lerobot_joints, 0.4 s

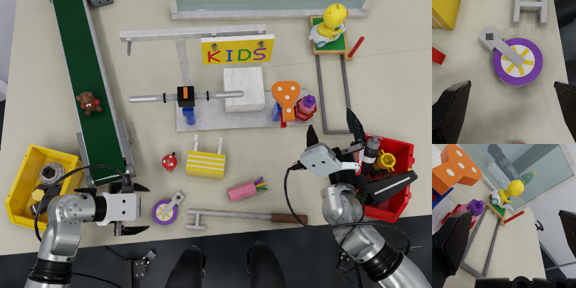R joints -18 -70 16 -30 26 34 -18, 370 -211 171, 99 8 -8, 12 -62 77, 81. L joints -15 67 -5 -8 -17 5 -79, 223 165 53, 7 -68 -73, -100 0 -9, 72. Camera 138 14 821, 28 0 -96, -2 -100 0
{"right_j1.pos": -18.0, "right_j2.pos": -69.8, "right_j3.pos": 15.9, "right_j4.pos": -30.4, "right_j5.pos": 26.2, "right_j6.pos": 34.0, "right_j7.pos": -18.5, "right_grip.pos": 99, "left_j1.pos": -15.2, "left_j2.pos": 67.0, "left_j3.pos": -5.3, "left_j4.pos": -7.7, "left_j5.pos": -17.4, "left_j6.pos": 5.4, "left_j7.pos": -78.9, "left_grip.pos": 87}

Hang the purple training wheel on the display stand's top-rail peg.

{"right_j1.pos": -5.8, "right_j2.pos": -73.5, "right_j3.pos": 3.6, "right_j4.pos": -27.1, "right_j5.pos": 35.2, "right_j6.pos": 29.1, "right_j7.pos": -14.9, "right_grip.pos": 100, "left_j1.pos": -16.2, "left_j2.pos": 65.3, "left_j3.pos": -9.8, "left_j4.pos": -5.9, "left_j5.pos": -18.2, "left_j6.pos": 7.7, "left_j7.pos": -77.5, "left_grip.pos": 86}
